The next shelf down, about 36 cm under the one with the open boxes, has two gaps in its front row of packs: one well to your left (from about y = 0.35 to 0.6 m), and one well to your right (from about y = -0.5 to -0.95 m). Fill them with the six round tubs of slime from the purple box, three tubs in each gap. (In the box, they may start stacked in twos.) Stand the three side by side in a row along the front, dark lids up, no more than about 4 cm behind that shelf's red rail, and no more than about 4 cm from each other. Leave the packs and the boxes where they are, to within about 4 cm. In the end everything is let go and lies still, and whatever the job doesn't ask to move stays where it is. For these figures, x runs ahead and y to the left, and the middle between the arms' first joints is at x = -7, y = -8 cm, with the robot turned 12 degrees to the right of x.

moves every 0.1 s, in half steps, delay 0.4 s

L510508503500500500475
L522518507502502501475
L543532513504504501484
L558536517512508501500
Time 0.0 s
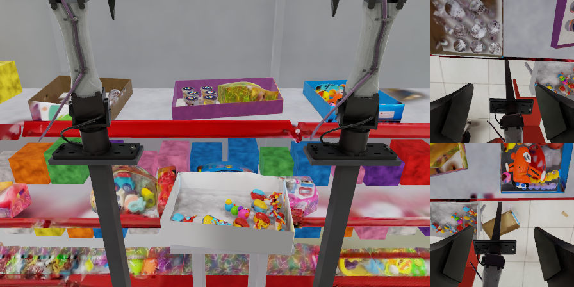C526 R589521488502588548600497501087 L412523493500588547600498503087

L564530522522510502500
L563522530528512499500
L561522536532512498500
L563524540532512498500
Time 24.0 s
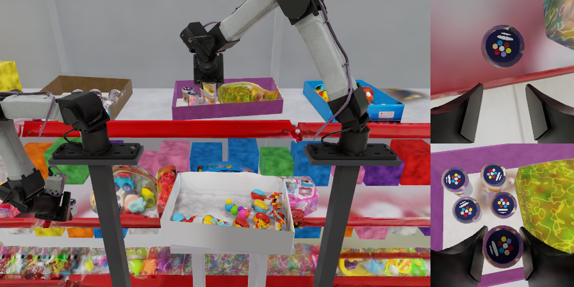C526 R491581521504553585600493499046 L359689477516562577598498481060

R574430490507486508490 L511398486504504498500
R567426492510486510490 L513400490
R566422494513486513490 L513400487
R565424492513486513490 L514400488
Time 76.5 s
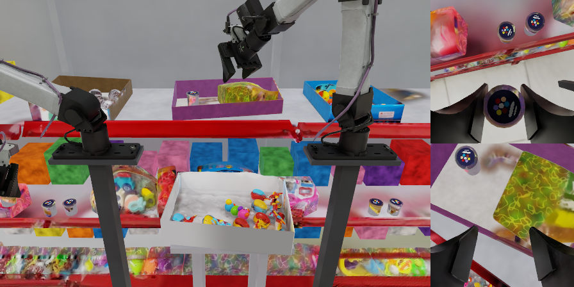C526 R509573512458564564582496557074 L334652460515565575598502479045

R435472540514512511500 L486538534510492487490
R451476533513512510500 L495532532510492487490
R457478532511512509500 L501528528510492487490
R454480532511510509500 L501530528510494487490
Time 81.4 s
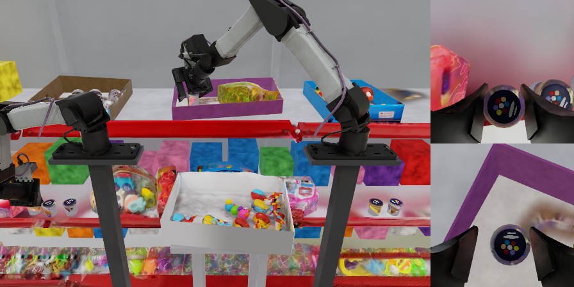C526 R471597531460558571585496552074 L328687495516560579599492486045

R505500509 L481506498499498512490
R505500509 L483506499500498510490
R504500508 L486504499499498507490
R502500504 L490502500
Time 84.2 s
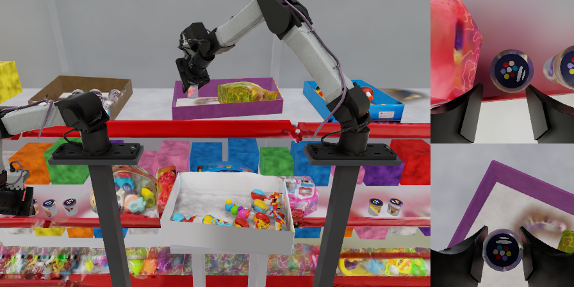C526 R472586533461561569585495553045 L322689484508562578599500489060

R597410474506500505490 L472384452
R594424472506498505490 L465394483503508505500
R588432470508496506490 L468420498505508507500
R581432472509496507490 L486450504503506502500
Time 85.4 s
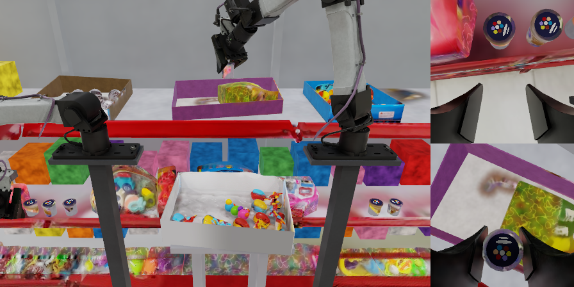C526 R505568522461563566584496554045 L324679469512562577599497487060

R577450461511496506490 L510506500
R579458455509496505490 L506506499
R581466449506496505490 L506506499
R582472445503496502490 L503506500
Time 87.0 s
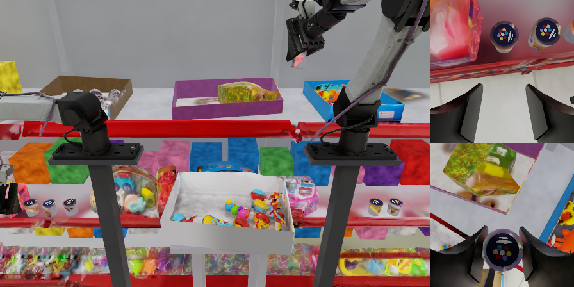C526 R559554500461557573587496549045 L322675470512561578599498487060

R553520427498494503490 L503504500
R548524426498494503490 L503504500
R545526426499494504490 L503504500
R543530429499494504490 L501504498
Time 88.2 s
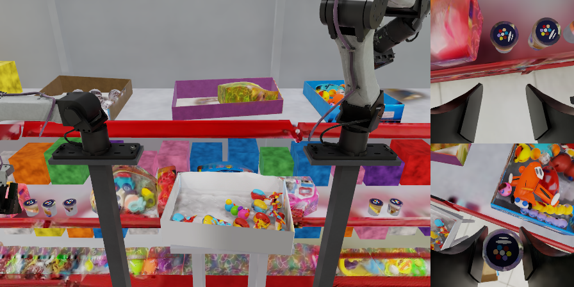C526 R600560476476559577594494534045 L322675470512561578599498487060

R520554462504498511490
R519556466505500509490
R518556468507500511490
R519556472508502509490
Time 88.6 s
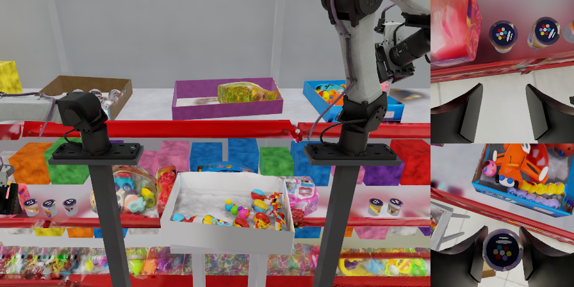C526 R611567470480560577595493531045 L322675470512561578599497487060

R524556476509502505490
R526556480510502503490
R526558483510502503490
R526560483509502505490
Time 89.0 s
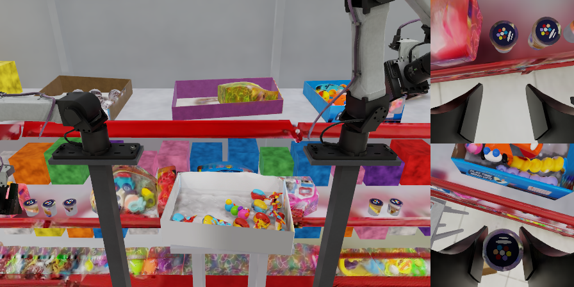C526 R620578463481561577596496527045 L322675470512561578599498487060

R528558484510502503490
R534554486509502502490
R541552489508502499490
R543552491508502499490
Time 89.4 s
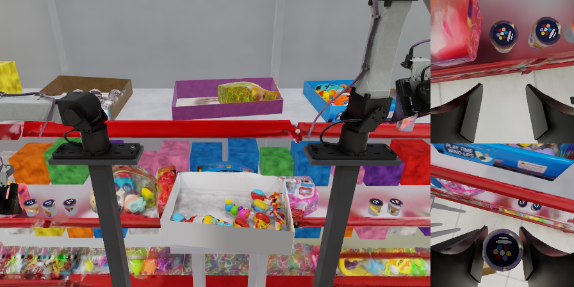C526 R628590459482561577597497525045 L322675470512561578599498487060

R539556490507502501490
R536558490508504503490
R533558490508504503490
R533558493506502505490
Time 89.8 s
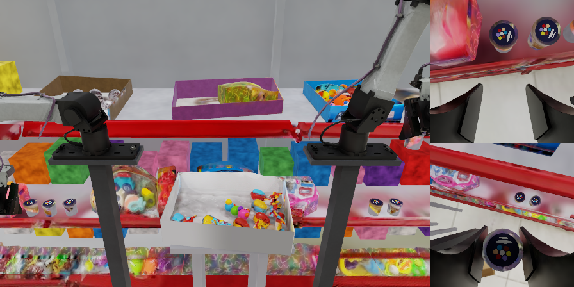C526 R635602455483560578597497524045 L322675470512561578599498487060

R532558495506502505490
R531558496506502505490
R527560498505504507490
R526562500504504508490
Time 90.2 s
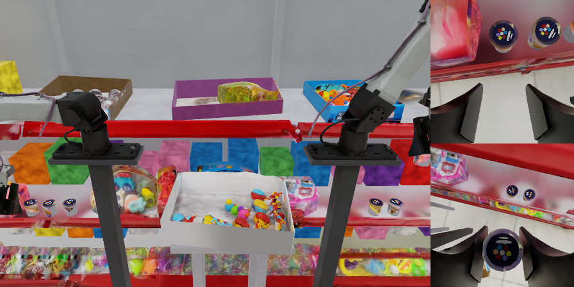C526 R644614453485560579597496523045 L322675470512561578599498487060

R526560503505504509490
R528560507505504509490
R527560508504506511490
R524558511506506512490
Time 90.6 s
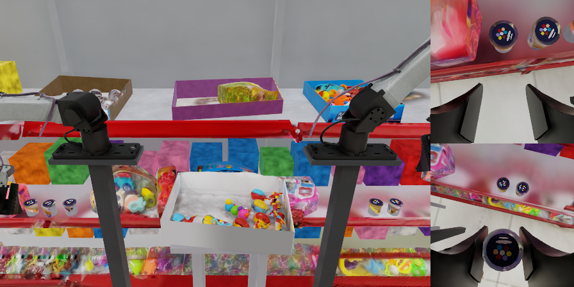C526 R652626452486560579597494522045 L322675470512561578599498487060

R524558519504506514490
R523556526505508517490
R522554530505508517490
R520552539506508518490
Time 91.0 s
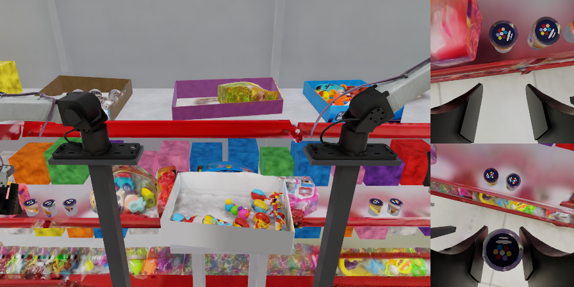C526 R660637452487560579597491522045 L322675470512561578599498487060

R518554545506508518490
R517552546508508519490
R516550551508508519490
R516550554508508519490
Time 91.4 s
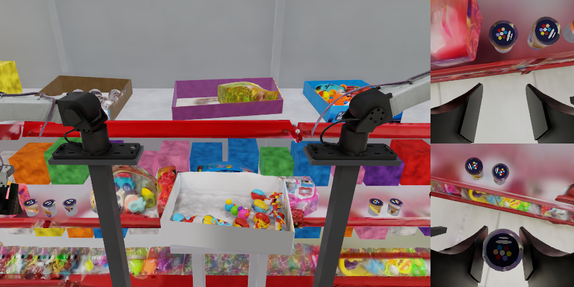C526 R670650454491561579597490520045 L322675470512561578599498487060

R512544553508508519490
R499528543508508519490
R489522537508506519490
R487520533508506519490
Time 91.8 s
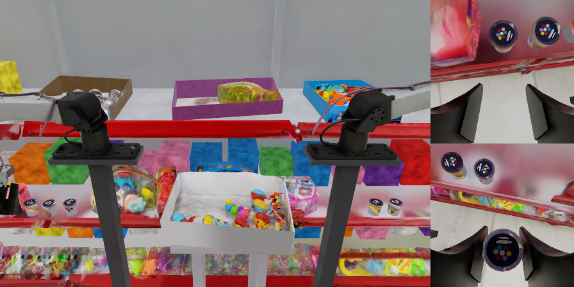C526 R678661460492561579598489518045 L322675470512561578599498487060

R488522534506504518490
R482520532506504518490
R478514528506504518490
R477510525508502516490
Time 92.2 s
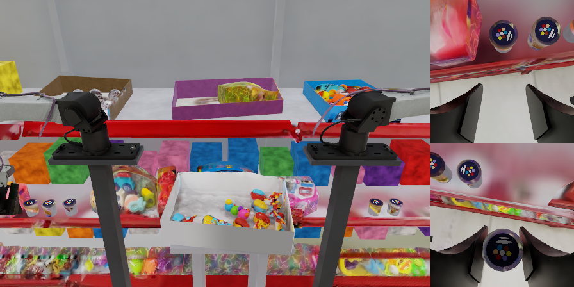C526 R683668465494561579598490515045 L322675470512561578599498487060

R480508522508502516490
R481508521508502516490
R478506521508502516490
R477506523508502516490
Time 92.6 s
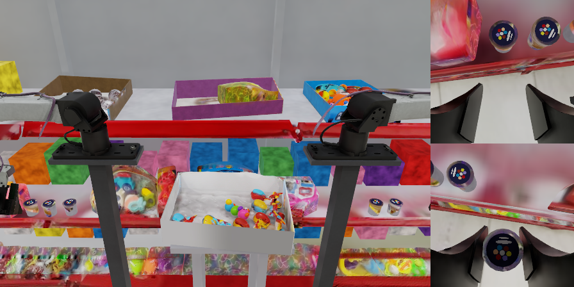C526 R684672468494561579599491514045 L322675470512561578599498487060

R474502520508500516490
R474496517506500515490
R473494515506500515490
R472492513506500515490
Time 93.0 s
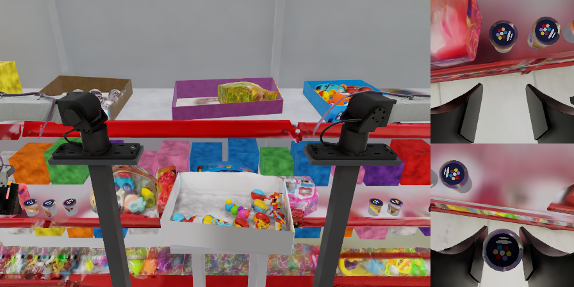C526 R686675469495561579599491513045 L322675470512561578599498487060

R472492513506500515490
R473492512506500515490
R474492510506500515490
R477494507504500514490
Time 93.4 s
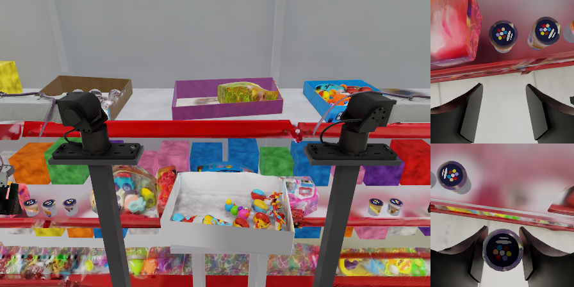C526 R686676470495560579599491513045 L322675470512561578599498487060

R480498502501500511490
R484500500501500508490
R490500500
R494500498
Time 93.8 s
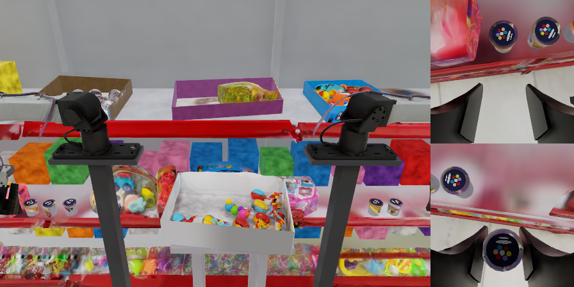C526 R685675471494559581599492513045 L322675470512561578599498487060

R497502498
hold
hold
hold
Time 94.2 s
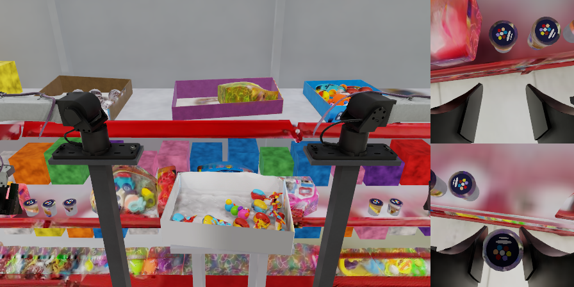C526 R683675472491557581599497513045 L322675470512561578599498487060

hold
R501508528
R499516556
R501522580
R506532589499502494490
R516532579499504492490
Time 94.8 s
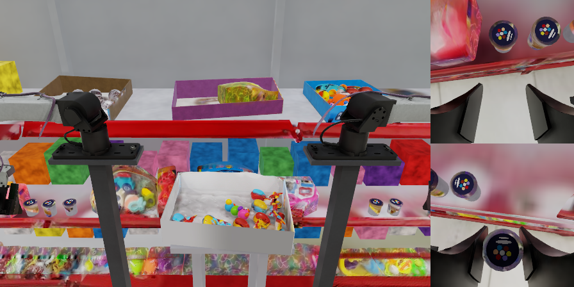C526 R682675472491557581599498513045 L322675470512561578599498487060

R529528561500506490490
R536516536499508489490
R537518524498508486490
R535520520498508486490
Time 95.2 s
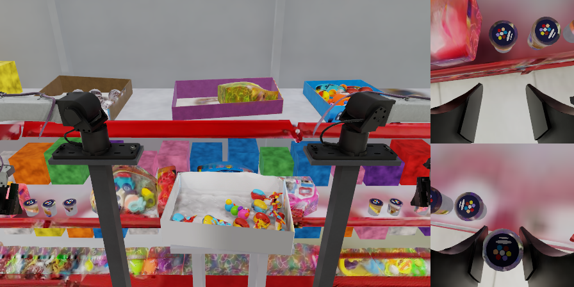C526 R677679484486557581599502516045 L322675470512561578599498487060

R532526520498506486490
R528526519497504488490
R527518514497504488490
R528514509496504486490
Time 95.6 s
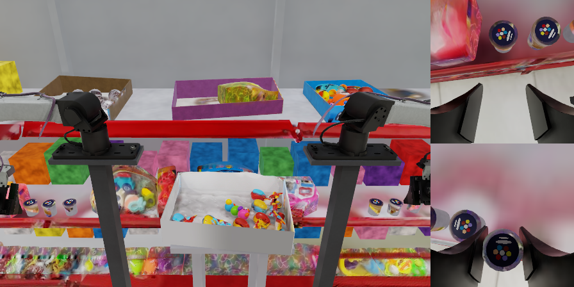C526 R677682490486556582599503515045 L322675470512561578599498487060

R527512508496504486490
R528516509496504486490
R527520508497504485490
R526518505497504485490
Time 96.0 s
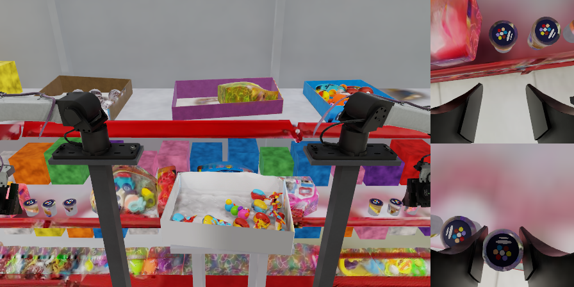C526 R676686492486556582599503515045 L322675470512561578599498487060

R528510504496504486490
R530508504496504486490
R528508504496504486490
R526508503497504488490
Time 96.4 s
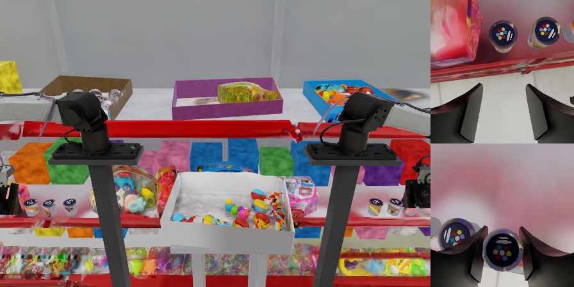C526 R676688493486556582599503514045 L322675470512561578599498487060

R524508501497504488490
R523508500497502488490
R517506498497502490490
R510506497498502493490
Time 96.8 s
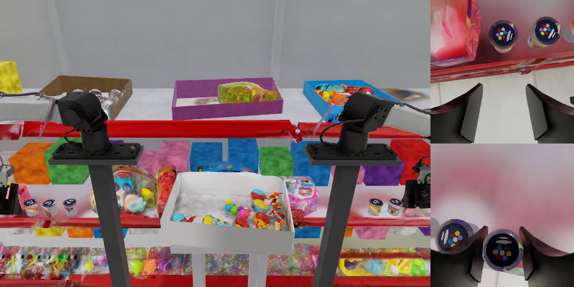C526 R676688493487556582599503514045 L322675470512561578599498487060

R505506497
R500506497
R495504496
R492504497
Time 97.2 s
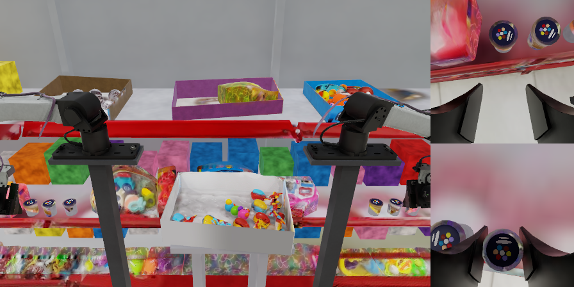C526 R679688494490557582599498513045 L322675470512561578599498487060

R492504497
R492504497
R492504497
R492504497
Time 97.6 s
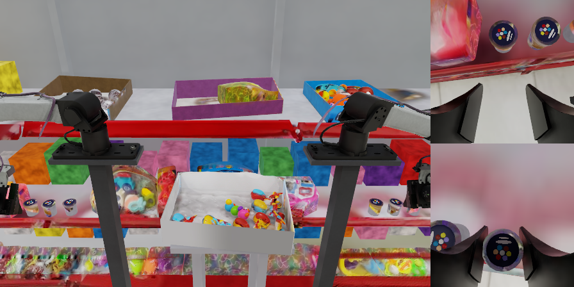C526 R680688494492557582599496513045 L322675470512561578599498487060

R492504497498500503516
R492504497498500503516
R492502497498500503513
R499496502
R502492504
R505492504
R507492498
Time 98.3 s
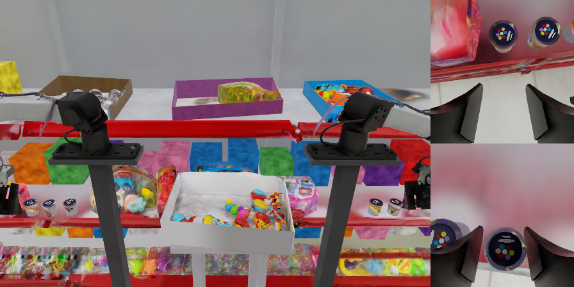C526 R679689493492558581599497512059 L322675470512561578599498487060

R509492489
R509492476
R510490465
R511490450
R514486440
R517470430
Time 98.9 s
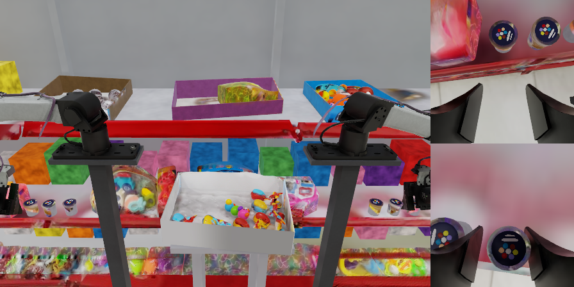C526 R679690493491559581599497512060 L322675470512561578599498487060

R517456427506496499500
R517448430506496499500
R520458442
R522434436
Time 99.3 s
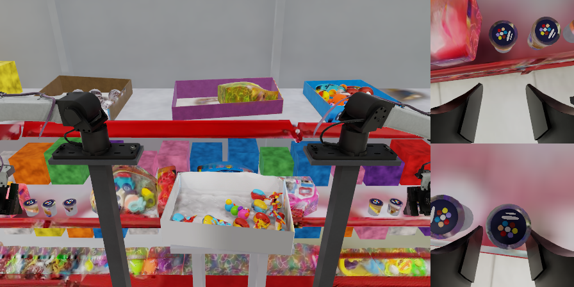C526 R679691485492559580599498512060 L322675470512561578599498487060

R524402435
R532400456499496494500
R555412479503498487500
R548440494503496487500
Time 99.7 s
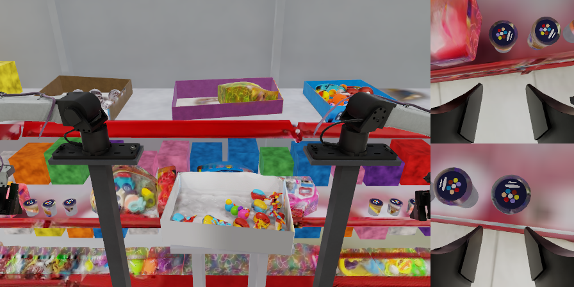C526 R679688476491557582599499512060 L322675470512561578599498487060

R522464497502498494500
R512472497
R516470500
R520470500
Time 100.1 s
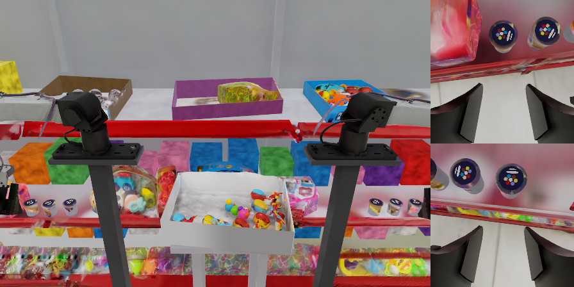C526 R680680469491558581599499512060 L322675470512561578599498487060

R523470503
R519478502
R510490500
hold
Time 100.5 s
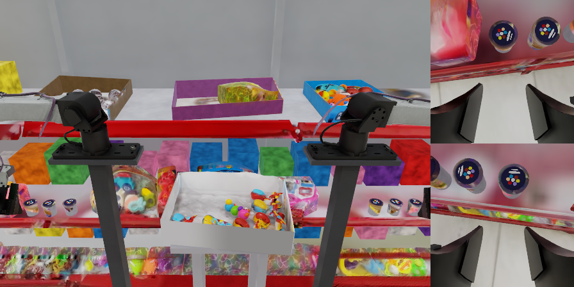C526 R679679469490558581599500513060 L322675470512561578599498487060

R494506498
R494506498
R496506499
R496506499
